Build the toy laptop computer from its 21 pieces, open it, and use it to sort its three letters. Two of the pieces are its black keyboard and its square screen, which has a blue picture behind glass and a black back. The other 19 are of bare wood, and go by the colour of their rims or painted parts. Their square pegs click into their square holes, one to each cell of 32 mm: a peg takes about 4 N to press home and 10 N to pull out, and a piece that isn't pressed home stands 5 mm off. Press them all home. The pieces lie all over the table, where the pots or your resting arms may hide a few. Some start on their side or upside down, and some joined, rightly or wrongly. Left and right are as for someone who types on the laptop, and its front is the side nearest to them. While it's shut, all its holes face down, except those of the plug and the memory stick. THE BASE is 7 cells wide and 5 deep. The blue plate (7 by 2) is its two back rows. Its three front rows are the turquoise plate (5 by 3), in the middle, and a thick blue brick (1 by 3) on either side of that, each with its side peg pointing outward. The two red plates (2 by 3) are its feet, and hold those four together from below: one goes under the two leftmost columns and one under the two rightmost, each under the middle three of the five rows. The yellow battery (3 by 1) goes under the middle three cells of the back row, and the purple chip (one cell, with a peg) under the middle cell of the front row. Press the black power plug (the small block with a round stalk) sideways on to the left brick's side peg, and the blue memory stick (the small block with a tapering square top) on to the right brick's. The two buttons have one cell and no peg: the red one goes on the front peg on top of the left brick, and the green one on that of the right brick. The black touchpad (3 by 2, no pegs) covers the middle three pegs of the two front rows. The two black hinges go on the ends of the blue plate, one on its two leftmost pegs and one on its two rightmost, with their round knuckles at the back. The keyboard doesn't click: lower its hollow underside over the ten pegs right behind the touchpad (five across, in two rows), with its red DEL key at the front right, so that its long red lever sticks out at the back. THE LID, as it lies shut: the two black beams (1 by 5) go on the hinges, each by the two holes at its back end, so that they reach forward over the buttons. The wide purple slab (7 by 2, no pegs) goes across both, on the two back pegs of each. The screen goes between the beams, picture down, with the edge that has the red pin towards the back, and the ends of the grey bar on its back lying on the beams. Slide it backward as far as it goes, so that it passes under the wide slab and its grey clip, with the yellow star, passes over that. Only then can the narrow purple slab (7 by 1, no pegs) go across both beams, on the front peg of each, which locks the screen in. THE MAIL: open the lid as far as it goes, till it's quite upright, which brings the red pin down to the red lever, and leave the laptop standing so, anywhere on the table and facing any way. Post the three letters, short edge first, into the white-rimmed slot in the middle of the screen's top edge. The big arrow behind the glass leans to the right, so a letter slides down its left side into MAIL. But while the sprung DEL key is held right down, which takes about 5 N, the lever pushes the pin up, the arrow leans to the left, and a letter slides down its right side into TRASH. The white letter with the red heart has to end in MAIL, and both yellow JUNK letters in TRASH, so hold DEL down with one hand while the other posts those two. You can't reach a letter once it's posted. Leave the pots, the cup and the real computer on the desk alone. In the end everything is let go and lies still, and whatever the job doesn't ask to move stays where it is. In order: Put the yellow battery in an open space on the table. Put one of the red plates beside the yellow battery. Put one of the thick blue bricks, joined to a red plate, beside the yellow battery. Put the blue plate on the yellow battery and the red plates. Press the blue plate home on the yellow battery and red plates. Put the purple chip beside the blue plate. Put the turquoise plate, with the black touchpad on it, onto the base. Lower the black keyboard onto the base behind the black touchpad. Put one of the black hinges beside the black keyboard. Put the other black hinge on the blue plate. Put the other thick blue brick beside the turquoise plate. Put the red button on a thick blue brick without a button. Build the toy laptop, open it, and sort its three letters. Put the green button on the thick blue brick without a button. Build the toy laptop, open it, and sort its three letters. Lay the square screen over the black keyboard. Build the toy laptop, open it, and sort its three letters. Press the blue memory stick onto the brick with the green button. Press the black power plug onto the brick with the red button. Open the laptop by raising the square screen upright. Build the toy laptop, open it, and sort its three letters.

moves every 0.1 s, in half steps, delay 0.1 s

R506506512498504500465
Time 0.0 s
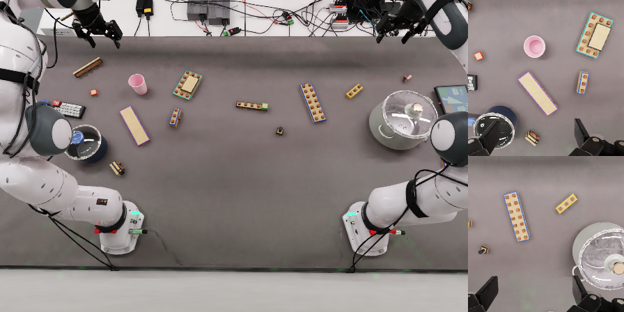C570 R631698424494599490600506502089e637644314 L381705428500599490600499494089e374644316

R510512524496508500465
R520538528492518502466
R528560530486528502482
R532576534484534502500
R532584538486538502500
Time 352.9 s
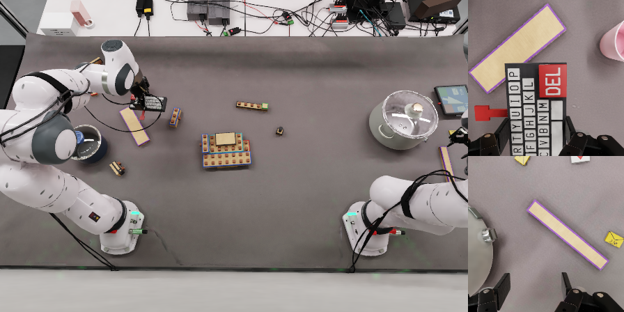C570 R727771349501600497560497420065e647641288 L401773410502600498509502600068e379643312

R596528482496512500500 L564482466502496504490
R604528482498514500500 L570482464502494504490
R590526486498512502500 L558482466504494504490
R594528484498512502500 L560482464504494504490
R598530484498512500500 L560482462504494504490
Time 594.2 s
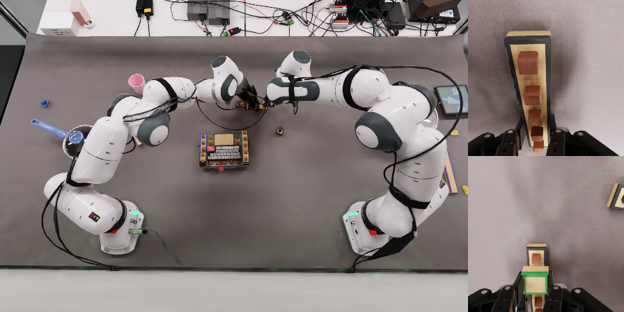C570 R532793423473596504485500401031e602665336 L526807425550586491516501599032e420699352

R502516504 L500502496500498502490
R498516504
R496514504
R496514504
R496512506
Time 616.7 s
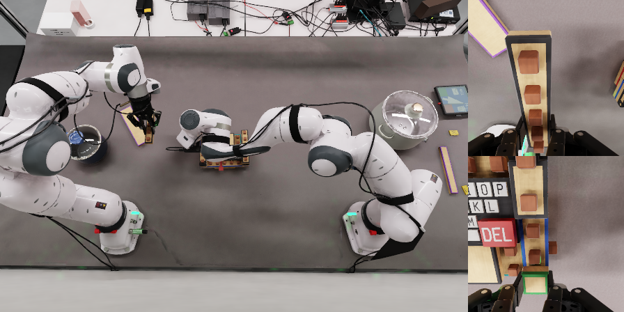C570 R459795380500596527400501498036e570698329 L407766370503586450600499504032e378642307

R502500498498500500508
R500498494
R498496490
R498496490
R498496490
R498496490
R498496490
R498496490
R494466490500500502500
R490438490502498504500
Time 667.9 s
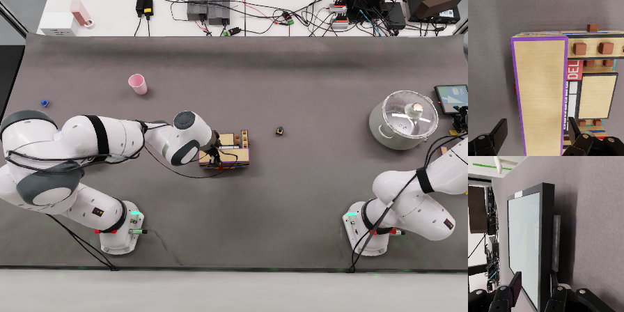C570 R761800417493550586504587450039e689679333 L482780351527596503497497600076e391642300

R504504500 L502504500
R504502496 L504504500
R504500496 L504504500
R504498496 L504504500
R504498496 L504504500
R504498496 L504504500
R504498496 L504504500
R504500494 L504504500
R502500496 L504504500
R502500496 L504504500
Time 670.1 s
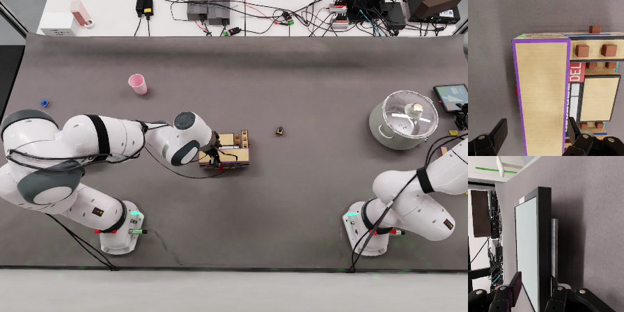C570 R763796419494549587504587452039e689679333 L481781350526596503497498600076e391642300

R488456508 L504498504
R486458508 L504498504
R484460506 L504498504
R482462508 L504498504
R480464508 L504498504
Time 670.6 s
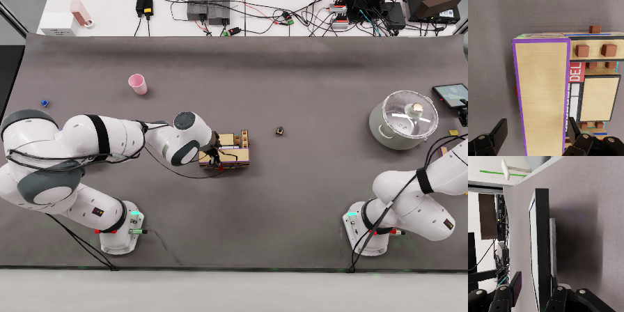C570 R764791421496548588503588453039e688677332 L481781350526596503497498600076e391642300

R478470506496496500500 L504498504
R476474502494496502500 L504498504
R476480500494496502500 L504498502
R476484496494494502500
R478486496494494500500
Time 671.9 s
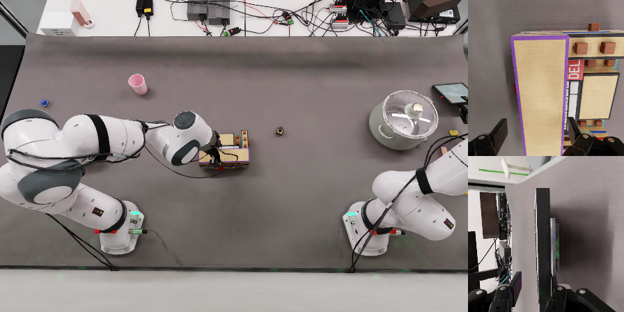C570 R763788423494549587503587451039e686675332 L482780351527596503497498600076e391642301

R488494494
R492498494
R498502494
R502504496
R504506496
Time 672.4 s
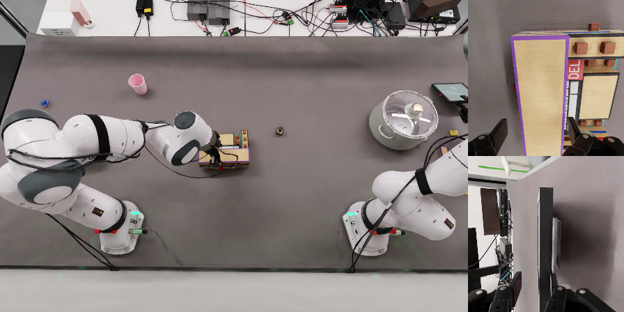C570 R761786423493549587503587451039e685673331 L482780351527596503497498600076e391642301

R504506498
R504504498
R504504498
R504504498
R504504498
R504504498
R504504500
R504504500
R502504502
R502504502
R502512506
R502520512
R502528514
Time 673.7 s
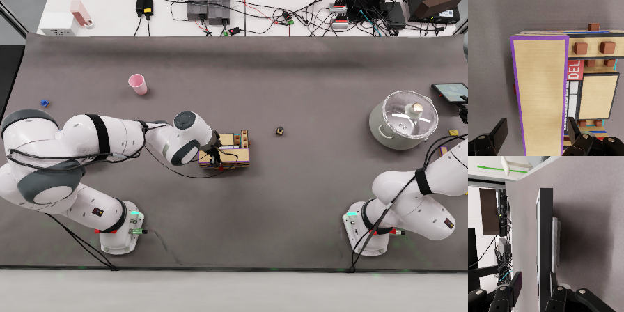C570 R761787422493550587503587451039e685673331 L482780351527596503497498600076e391642301

R502536516498500500500
R504540518
R508542518
R514542518
R518542520
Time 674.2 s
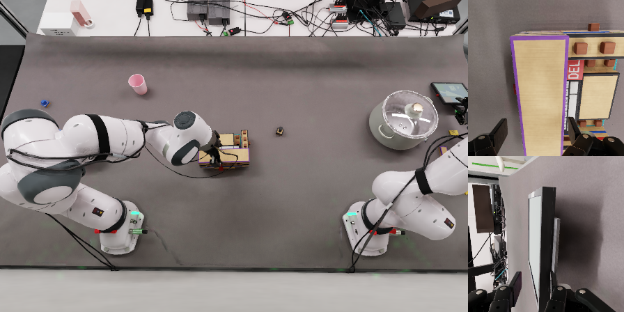C570 R759792422492551585502586449039e686675333 L482780351527596503497498600076e391642301

R520542520
R520542522
R518540524506504496500
R520536526506504496500
R520528530508504494500
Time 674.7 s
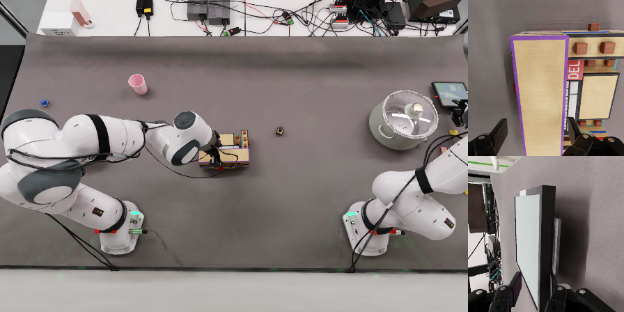C570 R758797423491552585502585448039e687678334 L482780351527596503497498600076e391642301

R520522532508502494500
R520516536508502494500
R520514536508504494500
R518514536506504494500
R516516534506504494500
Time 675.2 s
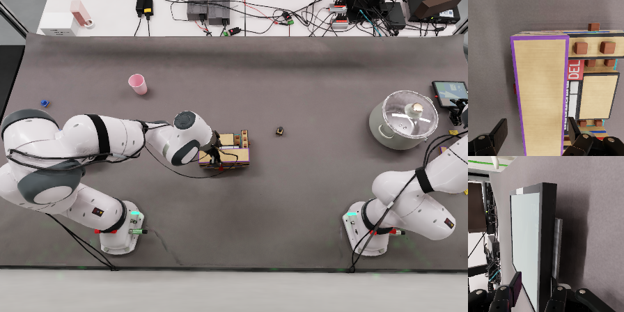C570 R759798425491551585502586449039e688680336 L482780351527596503497498600076e391642301

R516516530506504496500
R516516528506504496500
R518514524504506496500
R518514522504506496500
R518512520504506496500
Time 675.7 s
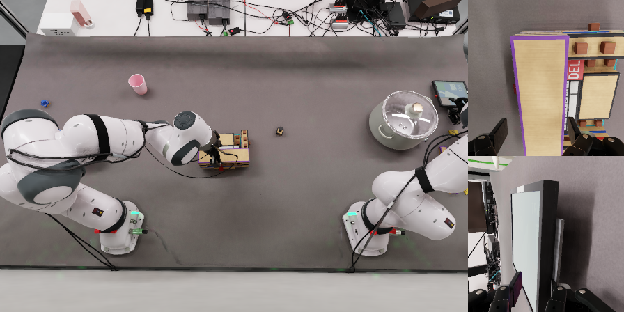C570 R758799427491552585503586448039e688681336 L482780351527596503497498600076e391642301

R518512520506504496500
R518512518506504496500
R518512518506504496500
R518512518506504496500
R518512518506504496500
R518512518506504496500
R516512516504504498500
R512510510
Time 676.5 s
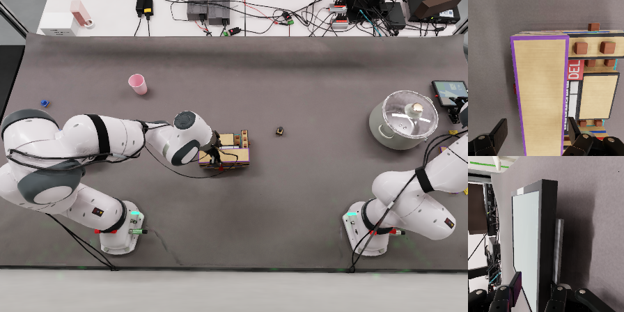C570 R759800429493551586503586450039e688682337 L482780351527596503497498600076e391642301

R508504506
R508498502
R506494500
R506494500
R504494498
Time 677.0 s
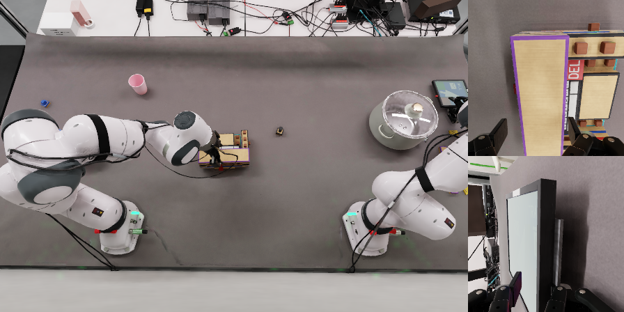C570 R760801430493550586503586450039e689684338 L482780351527596503497498600076e391642301

R504496498
R504496498
R504496498
R504496498
R504496498
R504496498
R502496498
R502496498
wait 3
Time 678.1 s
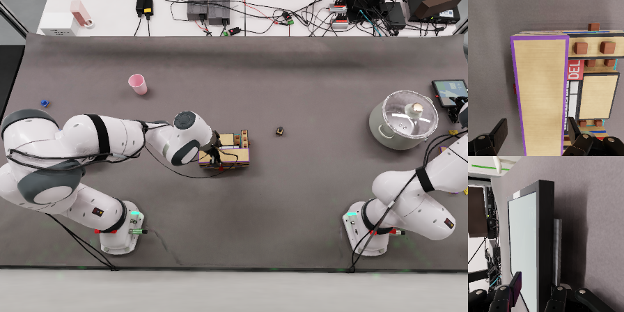C570 R761801430493550586503587450039e689684337 L482780351527596503497498600076e391642301

hold
R500488502502500498500
R500478504
R500470508
R498462508
R496460510
R494460510
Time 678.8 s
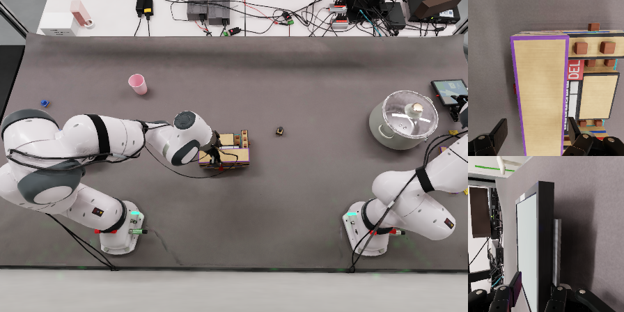C570 R762797431494549587504587452039e688682337 L482780351527596503497498600076e391642301

R492462508498500502462
R490464506498500502462
R488462506498500504463
R486460508496500504478
R484462504496500506485
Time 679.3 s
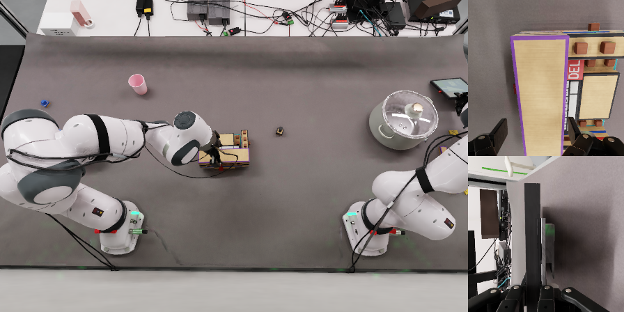C570 R763791433496547588506588453016e687680336 L482780351527596503497498600076e391642301

R480458502496498506485
R480448500496498506486
R480440496496498504490
R478440492494496504490
R474442488494496506490
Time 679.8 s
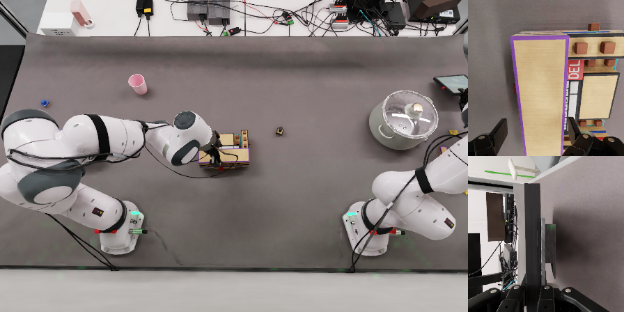C570 R764784435497547588505588454015e686677335 L482780351527596503497498600076e391642301

R472454486492496506490
R472466484492496506490
R474478484492496506490
R474486486492496508490
R476490486492496506490
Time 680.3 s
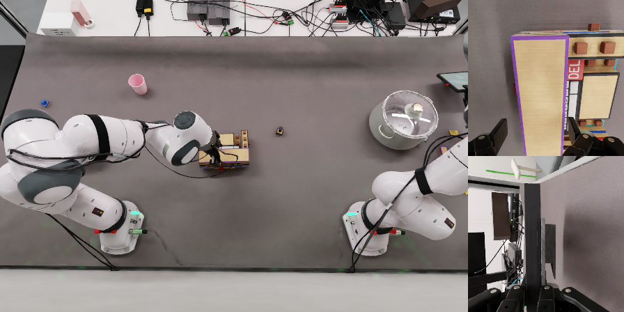C570 R763779435496547588505588453015e684674333 L482780351527596503497498600076e391642301

R478492488492496506490
R478490488494496506490
R478490488494498506490
R480488488494498506490
R480488488494498506490
R480488490494496504490
R480488490494496504490
R480488490494496504490
R480488490494496504490
R480488490494496504490
R480488490494496504490
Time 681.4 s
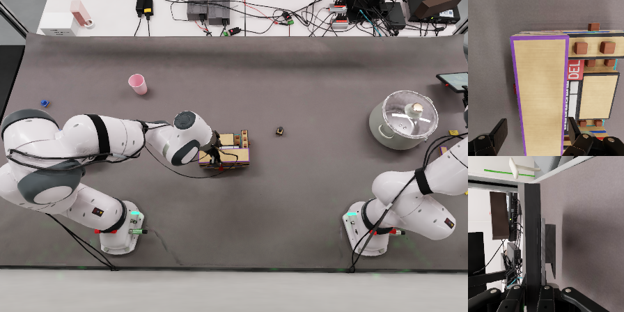C570 R762780434495548588504588452015e684673333 L482780351527596503497498600076e391642301

R482486490496498504490
R486488492
R490494494
R494498494
R498502496
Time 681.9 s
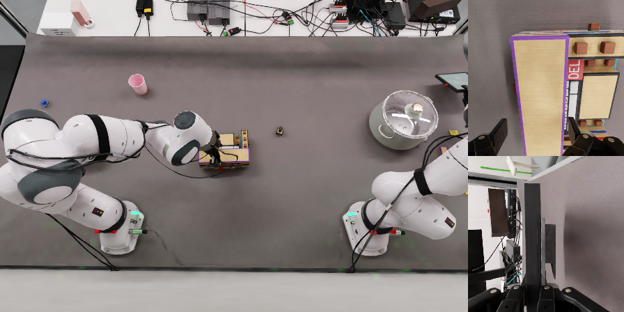C570 R760778434494550587504587451015e682671333 L482780351527596503497498600076e391642301

R498502498
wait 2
R498452490502500500490 L514456520508500496493
R496402482504500498490 L530412538516502490493
R486358476 L534386542516510488493
R472332472506498500490 L530374538514518490500
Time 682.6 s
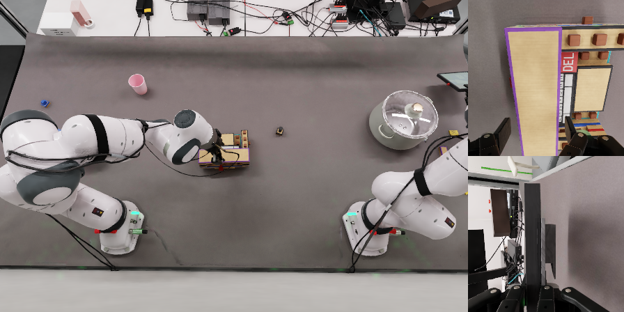C570 R761770432495549587504587451015e679667330 L486774355531595507498493600069e390642298

R446352478502498506490 L516394522508526494500
R428386486498498510490 L510414512504530494500
R424428494494498512490 L508438504502530496500
R418458502490500516490 L510450504502530496500
R418472508486502520490 L514454504502532494500
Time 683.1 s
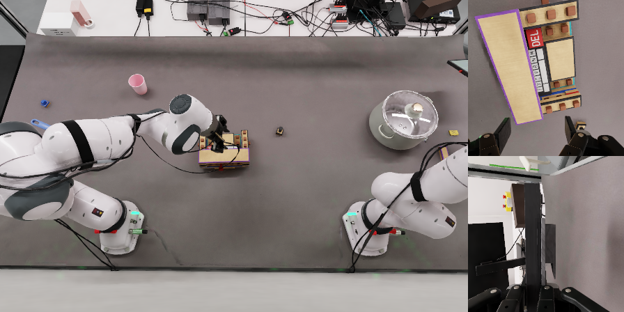C570 R750746431491549587500587450015e669655320 L489760360535593508515486598069e387641292

R420478512484504520490 L518454506504532492500
R416476514484506520490 L518454508504534492500
R414472514484506520490 L520454510506534492500
R414472514484506520490 L520454508506534492500
R412472512484506520490 L524456510506534490500
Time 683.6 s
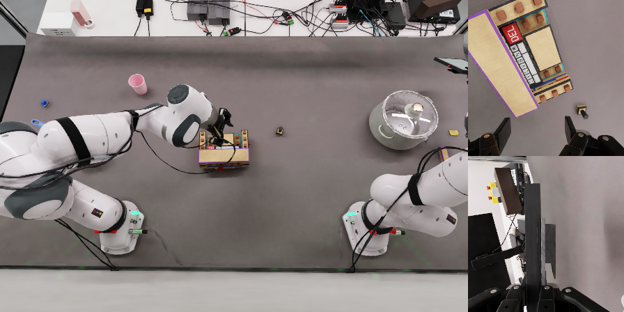C570 R734743433485557581487580441015e661650316 L492753364539592506534480592069e386641292

R410474512482506520490 L526456510506534490500
R414476510484506518490 L526460510506532490500
R412478510482508518490 L528462512506532490500
R412478510482508518490 L530464514508534490500
R414478510484508518490 L532468514508534488500
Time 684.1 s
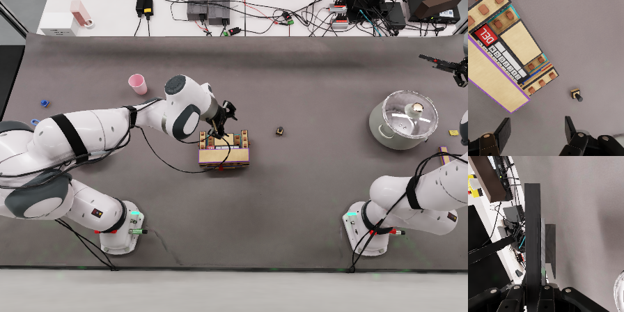C570 R717739435479564574474569433015e654646312 L495747368544589506550470581069e386641293

R412478510484508518490 L536472514508534488500
R412478508484510518490 L538474516508534488500
R416480506482510516490 L540478516506534488500
R414480506482510516490 L542478518506534488500
R412480506482510516490 L544480520508534486500
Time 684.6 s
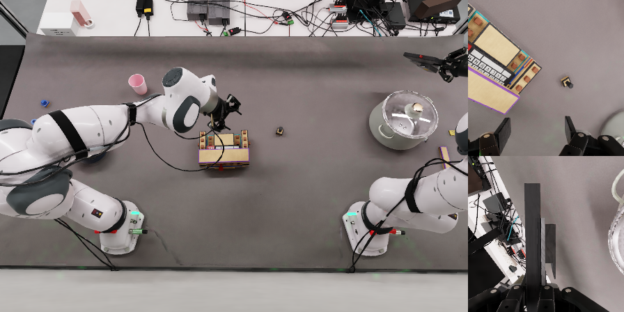C570 R699736436474570567463556426015e649644307 L498742373550587505563460567069e386641295

R416480506484510516490 L544480520508532486500
R414480504484510516490 L546482520510532486500
R412482504482510516490 L546482520510532486500
R414482502482510516490 L546482520510532486500
R410482500482510516490 L548484522512532486500
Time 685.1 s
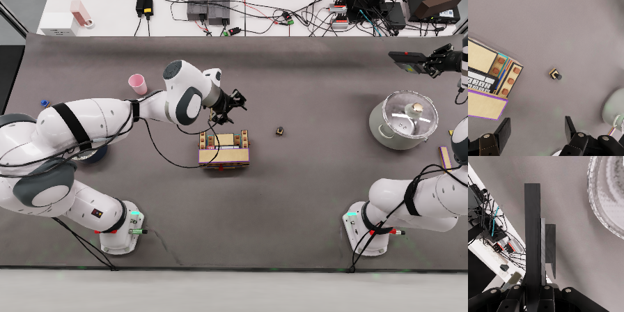C570 R682734437469574559452542423015e645642303 L503739377555583503572450549069e388641299

R408484498482510518490 L550486524512532484500
R408484496482508518490 L550486524512530484500
R406484494482508518490 L554492526512530484500
R406484492482508518490 L556496528512530484500
R406484492482508518490 L558498528512528484500
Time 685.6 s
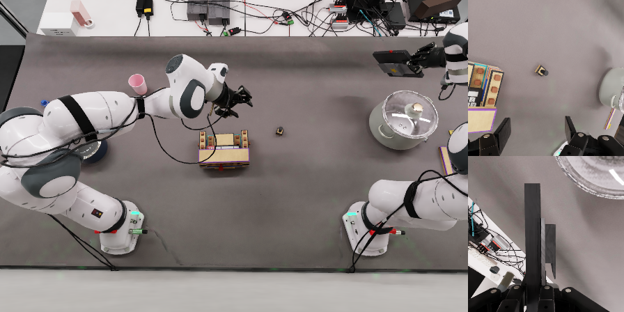C570 R665733436464577552443527422015e642641300 L509737381560580501576442529069e390643305

R406484490480508518490 L560506528512528484500
R404486488480508516490 L564514528514528482500
R406486488480508516490 L566518526514526482500
R404486486480508516490 L566520522514522484500
R404488482480508516490 L566520516512520486500
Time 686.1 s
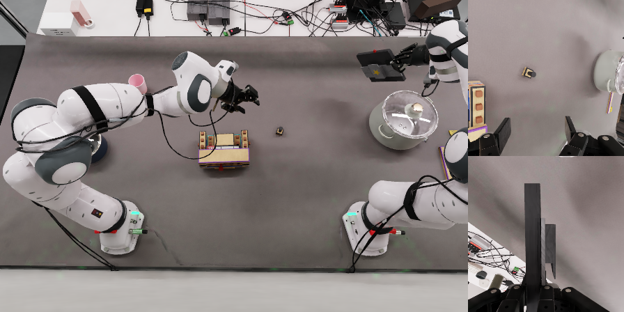C570 R646732434459579545437510423015e639641297 L516740385565576498576435509069e394646312

R406488482480510516490 L566518512512518486500
R406488480478510516490 L558510510510512486500
R404490478478510516490 L552504508508508488500
R406490478478508516490 L546500504508504490500
R406490476478508514490 L538496502504502492500
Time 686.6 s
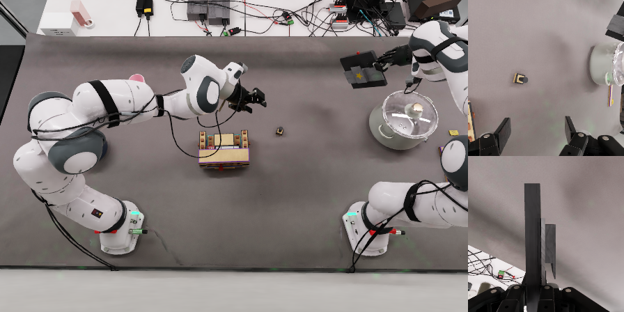C570 R628732430453580537432493427015e636641295 L523744387567574499574433498069e398649318

R406490476478508514490 L532492502502502492500
R406490476478508514490 L526492502502502492500
R404492474478510514490 L522492504502500492500
R404492472478510514490 L520494504500500494500
R404492470480510514490 L520496502498500494500
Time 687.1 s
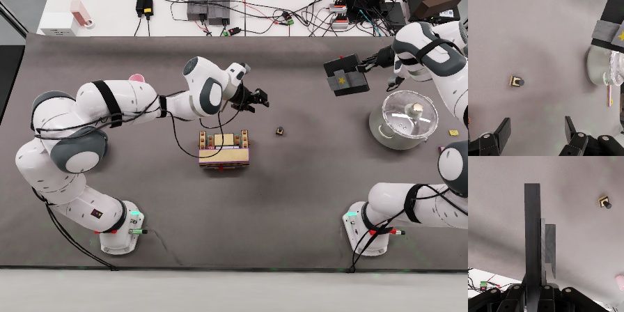C570 R611732425449581528429478434015e634640294 L524744387568574500573432496069e398649318

R432490480486506512490 L518496500498500494500
R430488480486506512490 L518496500498500494500
R424488478484508514490 L518496502498500494500
R410490474480510518490 L518496502498500494500
R426488482486508516490 L518496500498500494500
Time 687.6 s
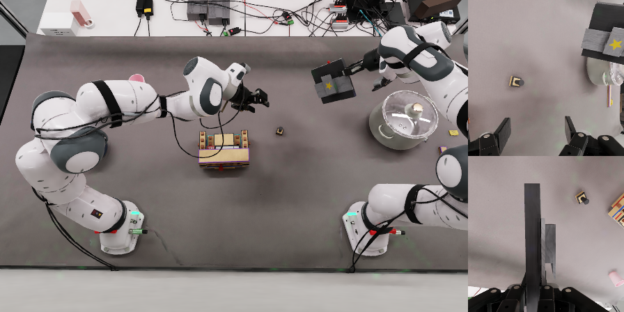C570 R598734420446582521427468440015e633640293 L524744387568574500573432496069e399649318

R422488478486508516490 L518496500498500494500
R418488476484508516490 L518496502498500494500
R406490472480510518490 L518496502498500494500
R422486478486508516490 L518496502498500494500
R420490476486508516490 L518496500498500494500
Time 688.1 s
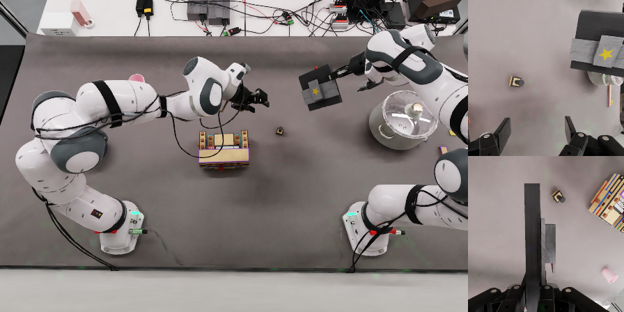C570 R584735414443581515426458447015e631640292 L524744387568574500573432496069e399649318

R418492474484508516490 L518496500498500494500
R408494470480510516490 L518496502498500494500
R424492478484508514490 L516496502498500494500
R422496476484508516490 L514496502
R418502476482508516490 L514496502
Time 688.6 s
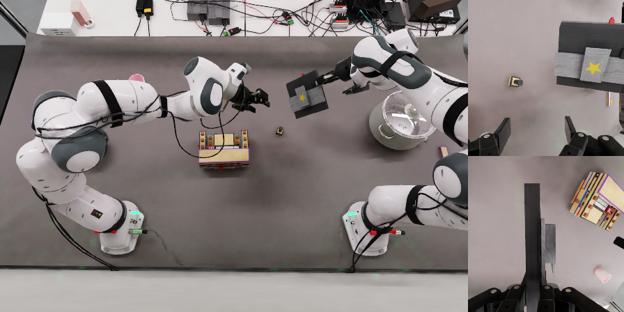C570 R572737408440580509426450455015e630641292 L525744387568573500573432496069e399649319

R410508470478508518490 L512496502
R422506480482508516490 L512494502
R418510480482508516490 L512494500
R422514486482510516490 L512494500
R422516488482510514490 L512496500
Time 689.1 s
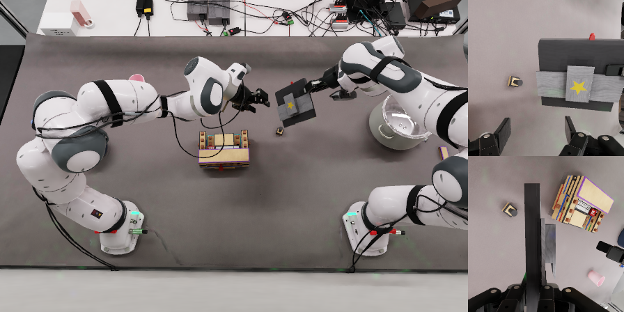C570 R560740400436577503428441464015e629641292 L525744387568573500573432496069e399650319

R426514492484510514490 L512496500
R442508502490508512490 L512496500
R448502508492508512490 L512496502
R452498512494508512490 L512496502
R452498512494508512490 L510496502
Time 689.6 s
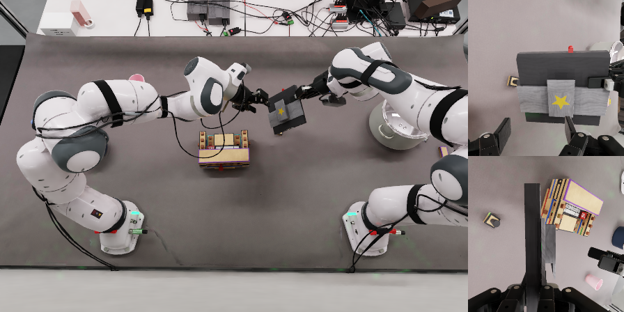C570 R553743396435576499428437470016e628641294 L526744387569573499573431497069e399650319

R454496512494508512490 L508496502
R456496512496508512490 L508496502
R456496514496508512490 L508496502
R462496514496506510490 L508496502
R462494516498506510490 L508496502
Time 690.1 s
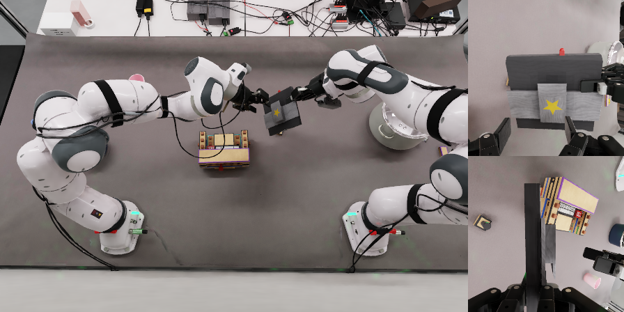C570 R549744395433574499429435472016e628641295 L526744387569573499573431497069e399650319

R460490520500508510490 L508498502
R464488520500508510490 L506498502
R468488518500506510490
R472490518498504510490
R476490518498504510490
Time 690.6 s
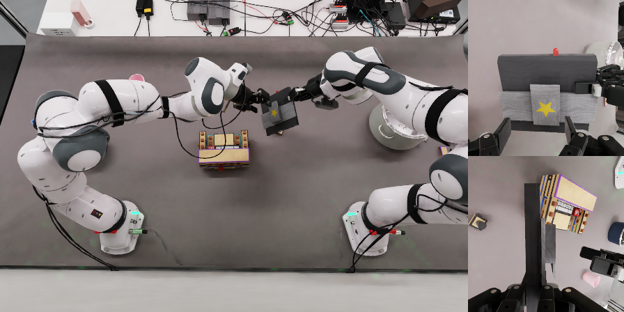C570 R547744395433574500429435473016e628641296 L527743387569572499572431497069e399650319

R476490518498504508490
R476490518498504508490
R476490518498504508490
R476490518498504508490
R476490518498504508490
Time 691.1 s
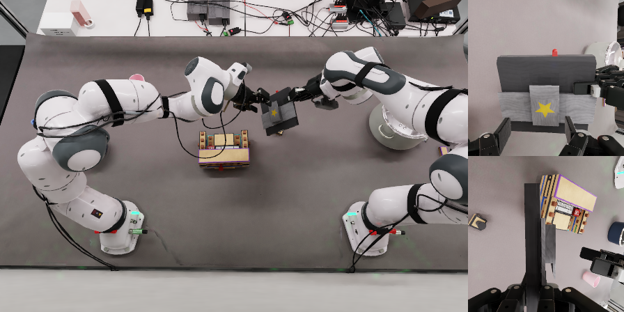C570 R547744395432574500429435473016e628641296 L527743387570572499572430497069e399650320

R478490518500504508490
R482490518500502506490
R488494514
R492494510
R494494508
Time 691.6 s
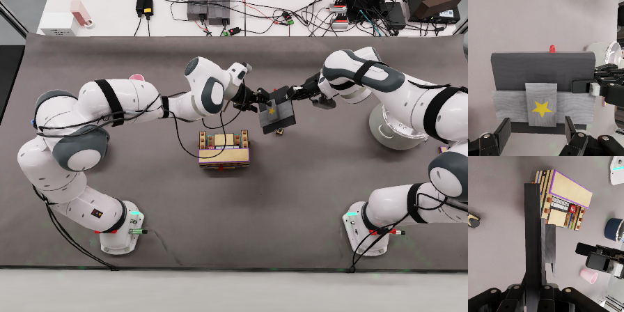C570 R545744396431572500430433475016e627641297 L527743387570572499572430497069e399650320

R496494508
R496494508
R496494506
R496496506
R498498504
hold
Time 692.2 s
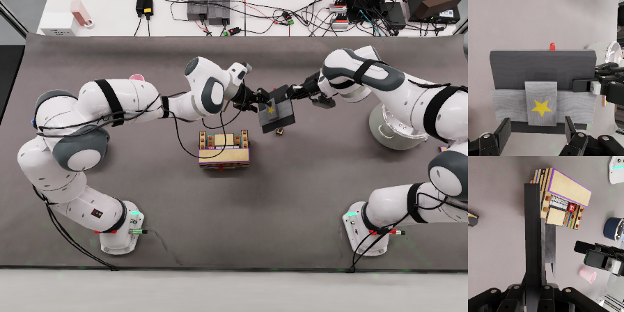C570 R544743397430572501431433475015e627641298 L527743387570572499572430497069e399650320

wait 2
L508516498
L516532496496502498500
L516532498
L522532500
L528528504500500496500
L524516504
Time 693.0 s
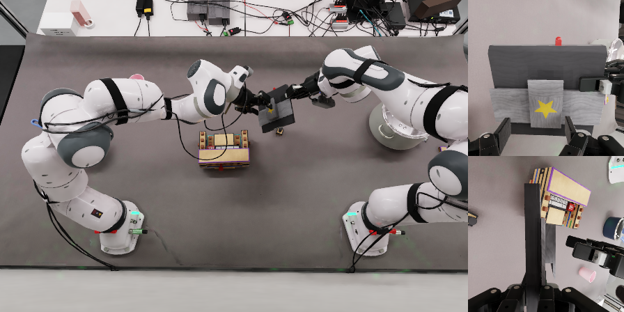C570 R544743397430571501431432475015e627641298 L529748386570571497571430498069e401652323

L526514504502500494500
L524512504502500494500
L520508504
L518510502
L518510502502498498500
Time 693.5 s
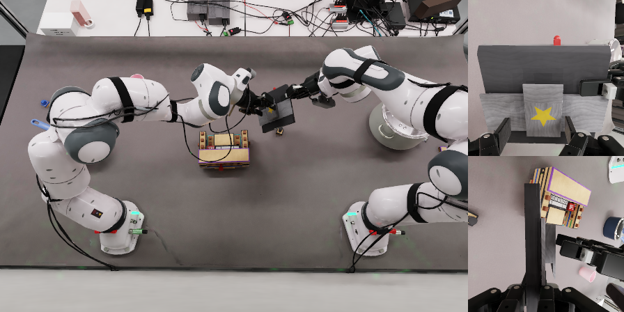C570 R544743397430571501431432475015e627641298 L533751387572569497569427497069e403655326

L518510502
L518510500504500498500
L518508498
L516506498
L512504498
